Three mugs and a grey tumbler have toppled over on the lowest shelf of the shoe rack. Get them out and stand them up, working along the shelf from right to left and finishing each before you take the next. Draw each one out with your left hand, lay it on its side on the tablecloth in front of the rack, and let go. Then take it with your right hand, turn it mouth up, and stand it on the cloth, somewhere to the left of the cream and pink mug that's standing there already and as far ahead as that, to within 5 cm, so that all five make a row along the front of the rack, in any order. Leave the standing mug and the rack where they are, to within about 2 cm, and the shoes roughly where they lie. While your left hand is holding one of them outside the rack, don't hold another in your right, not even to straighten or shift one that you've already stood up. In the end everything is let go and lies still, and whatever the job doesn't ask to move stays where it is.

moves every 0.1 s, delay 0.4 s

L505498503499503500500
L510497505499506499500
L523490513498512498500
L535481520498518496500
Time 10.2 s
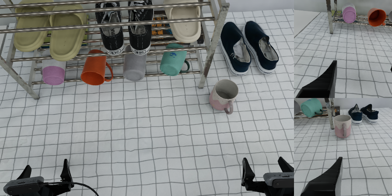C563 R581680294497540592600501502100 L428679290488538592599496514100

L546471532500522496500
L553466539501523495500
L555465546503521495500
L554466549504517496500
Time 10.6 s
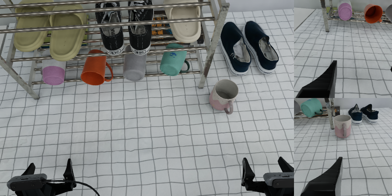C563 R581680294497540592600501502100 L431679292496542590600496507100

L556471553505514497500
L558475556506511499500
L561481557507508500500
L560486557507504502500
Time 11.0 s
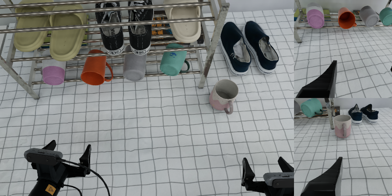C563 R581680294497540592600501502100 L447670304520544588598492482100

L562493553508501502500
L564500549509501504500
L566506545510499505500
L568511542510498505500
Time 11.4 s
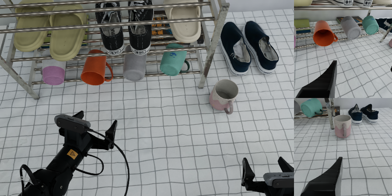C563 R581680294497540592600501502100 L467665322533541585594493467100

L567515541509496505500
L566518540509495505500
L557517540507493504500
L548516539506492503500
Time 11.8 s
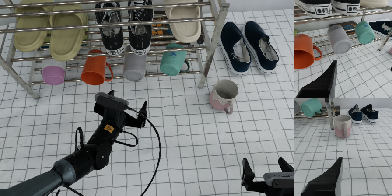C563 R581680294497540592600501502100 L488667338532536588594501465100

L531511530504493501500
L519507522502495500500
L509502512501497500500
L505498505
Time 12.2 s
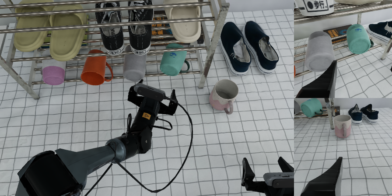C563 R581680294497540592600501502100 L509674352526531592595509470100

L502498501
L502498500
L502498500
L502498500
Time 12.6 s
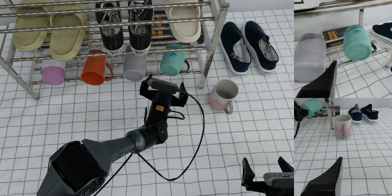C563 R581680294497540592600501502100 L515677359521529593596511475100

L502498500
L503498500
L502498500
L502498500
L502498500
L502498500
L502498500
L505499504
L507501509
L511504519501501501500
L513507527501501501500
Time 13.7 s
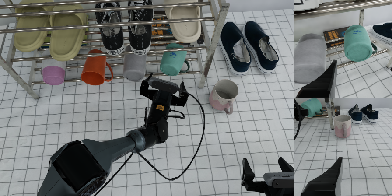C563 R581680294497540592600501502100 L515677360521529593596511475100

L512508531
L509508532
L507508531
L507508530
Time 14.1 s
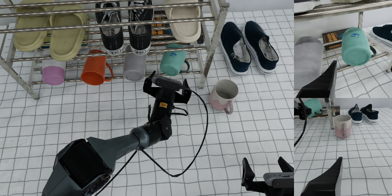C563 R581680294497540592600501502100 L519677363521527594596511476100

L505507525
L504506520
L502504511499501501460
L501503505499501500460
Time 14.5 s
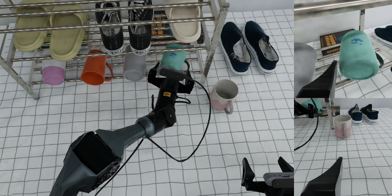C563 R581680294497540592600501502100 L522680374521526594596512475100

L501502502499501500460
L501502501499501500460
L501502501499501500460
L501502500499501500460
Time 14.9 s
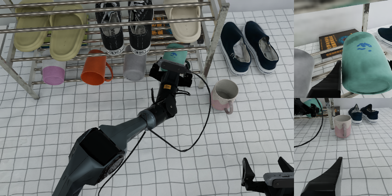C563 R581680294497540592600501502100 L522681380520527594596513476082

L500496497
L499491493
L493485471
L489479450
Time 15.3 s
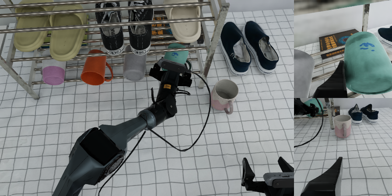C563 R581680294497540592600501502100 L523681380520527594596513476077

L492484433501507499490
L497492426503513499490
L506508430504522500490
L513519436504528501490
L518525438503534501490
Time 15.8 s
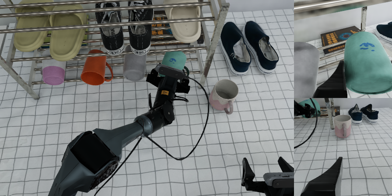C563 R581680294497540592600501502100 L520680370520530593596514474077

L520525437503537501490
L519521436502538500490
L517517436501539499490
L513511438499539498490
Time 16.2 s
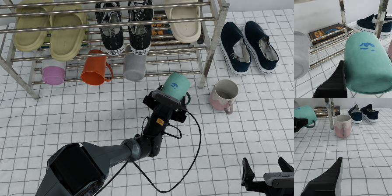C563 R581680294497540592600501502100 L521685348541529586587517453077

L511507439497539498490
L507499444494537498490
L503491448492536498490
L499498461492528498490
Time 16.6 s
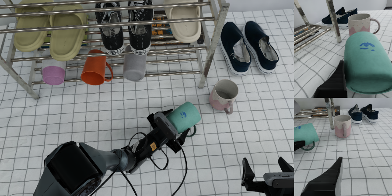C563 R581680294497540592600501502100 L527693327573530562559519421077

L498508471493521498490
L499513485496512498490
L499515493497505499490
L500508498
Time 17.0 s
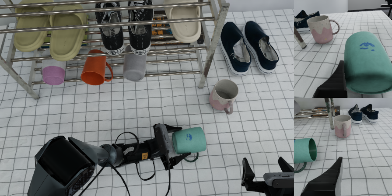C563 R581680294497540592600501502100 L529695309591532525522512403077

hold
hold
hold
hold
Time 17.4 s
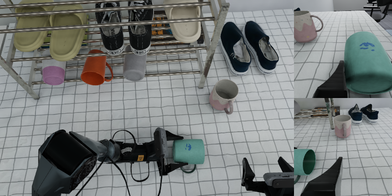C563 R581680294497540592600501502100 L528699304594532511509506401077

L499499501500500499523
L499499501500500499523
L500499500501500499519
hold
hold
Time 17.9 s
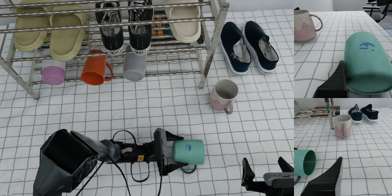C563 R581680294497540592600501502100 L529699303594532510509506401079

L499502501
L499502501
R499500500498501503500 L495496500
R498501499495501506500 L492490500
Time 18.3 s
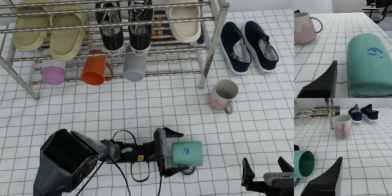C563 R581680294497540592600501502100 L529698303595530510509507401099

R493501499488504514500 L482474499
R490500498482506522500 L474461496499499501500
R484499500476509529500 L468459504499489499500
R481499501472512533500 L466464513499478497500
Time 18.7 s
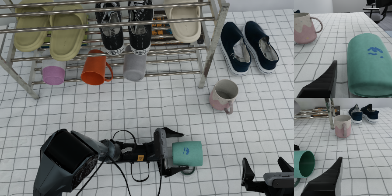C563 R580681293497540591600503502100 L529698304595530511509507401099

R477499503469515535500 L467476525499468495500
R474499505467516535500 L468484533500462495500
R472499508466518534500 L470489537499461496500
R469500510466518533500 L469491538499461496500
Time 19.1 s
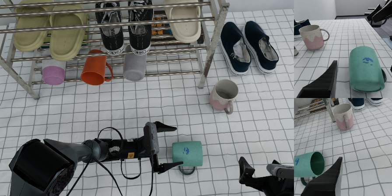C563 R577682293491558581597525493100 L521685305595527517515508401099

R468500513465520531500 L468492539497461497500
R466500514464520531500 L466494539496460499500
R465501517463521529500 L464495541493461501500
R463502519462521528500 L464494543492461501500
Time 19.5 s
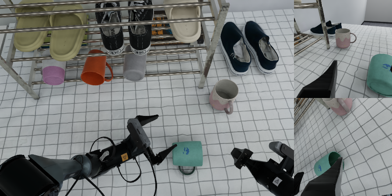C563 R569682294478578558577550461100 L512678316582521553553506416099

R463502520461522527500 L464495545490463502500
R462502519461522527500 L465497544488464503500
R465501512464520525500 L470503546487470503500
R468498507467519523500 L476509547488475503500
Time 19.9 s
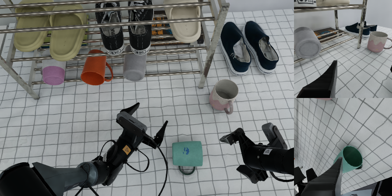C563 R558682299460587531547548426100 L501676330551522583585504447099

R476496502475514517500 L486512538491485502500
R483495499482510512500 L494511528494493501500
R491495498490505507500 L500509513496499501500
R495496498495502504500 L503505505
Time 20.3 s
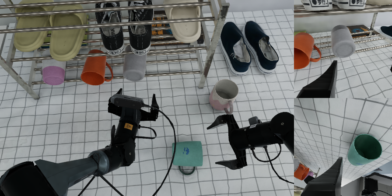C563 R547684305442581507516519403100 L490673346514531594599503485099

R497497499497500502500 L504503500
R498498500 L503503499
R498498500 L503503499
R498498499 L503503499
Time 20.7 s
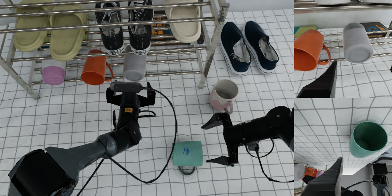C563 R542684305433575500503503400100 L487676355502536593600504496099

R498498499 L503502499
R498498498 L504502499
R498498499 L503502499
R498498499 L503501500
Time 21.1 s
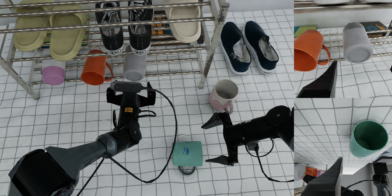C563 R542683306433574500503502400100 L487676355502536593600504496099

R498498499 L502501500
R498498498 L502501500
R498498498 L503501500
R499498499 L503501499
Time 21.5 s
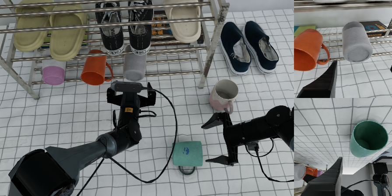C563 R542683306433574500503502400100 L487676355503537593600504495099

L503501499
L502501500
L502501500
L502501500
L502501499
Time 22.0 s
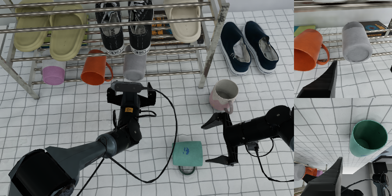C563 R542683306433574499503502400100 L487676355503537593600504495099

L502501499
L502501499
L502501500
R498505498499501501500 L502501500
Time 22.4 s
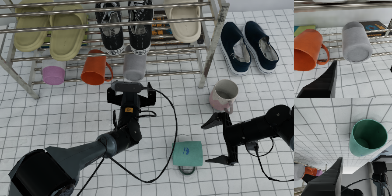C563 R541683305433574498504501400100 L487676355503537593600504495099

R496510496498502501500 L502501500
R491520494497504501500 L502501500
R487529492497505500500
R484533495498503499500
R483532498
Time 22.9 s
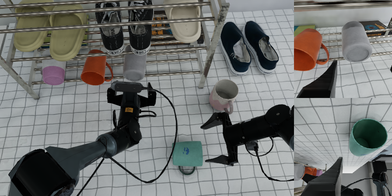C563 R541683305432573498503500400100 L487676355503537593600504495099

R484531500
R484530499
R487526499
R490522499
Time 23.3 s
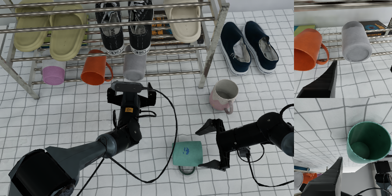C563 R537691303431572497499495400100 L487676355503537593600504495099

R495515499501500499460
R499509498501500498460
R501506497501500498460
R501505497501500498460
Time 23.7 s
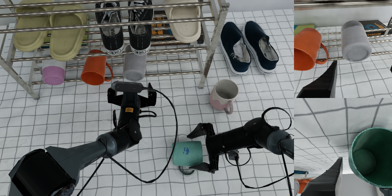C563 R532699303431572497499495400100 L488677355504538593600504494099

R501505496501500498460
R502505496501500498460
R503498496
R503491497
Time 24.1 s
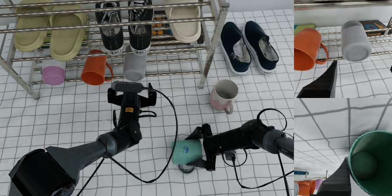C563 R530701304430572498498496400079 L488677355504538592600504494099

R505481501510494491490
R506471507519488484490
R506474516529481477490
R507482523534478473490
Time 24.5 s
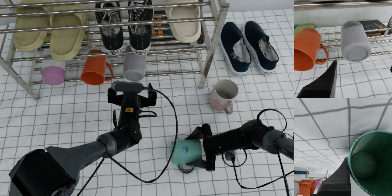C563 R530700304430572498498495400079 L488677355504538593600504494099

R507489528537476472490
R507490533538474471490
R506488539538472471490
R505486543538470471490
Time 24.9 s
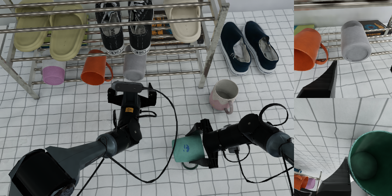C563 R531694305443582503513512402079 L488677355504538593600504494099

R503486548537468471490
R502488550536465470490
R500489554534463469490
R498488557532461468490
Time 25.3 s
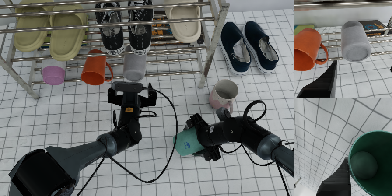C563 R534693314468592521550535421079 L488677355504538593600504494099

R495489561530460467490
R493491562528459466490
R491502547521468475490
R491513532514477484490
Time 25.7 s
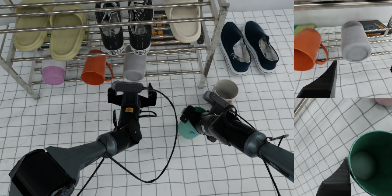C563 R537691329488589544585532459079 L488677355504538593600504494099

R492516517508487493490
R493515507504492498490
R494509501502495500490
R495504499500496501490
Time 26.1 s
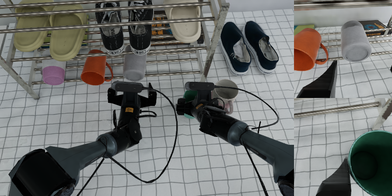C563 R537692346496578563600505501079 L488677355504538593600504494099

R496501498500496501490
R496500498500497500490
R496500497500497500490
R496500497500497500490
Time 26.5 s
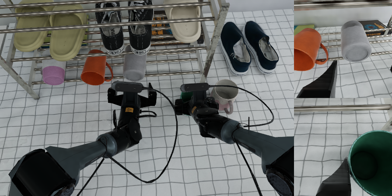C563 R536697350494575566600501507079 L488677355504538593600504494099

R497500497500497500490
R497500497500497500490
R496500497500497500490
R496500497500496500490
R496500497500496500490
R496500497500497500490
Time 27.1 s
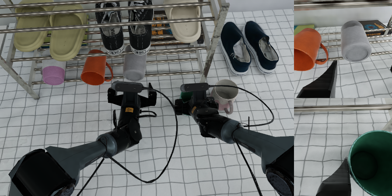C563 R536697350494575566600501508079 L488677355504538593600504494099

R496500497500497500490
R496500497500497500521
R496500497500497500521
R497500497500497500518
R497500497500497500500
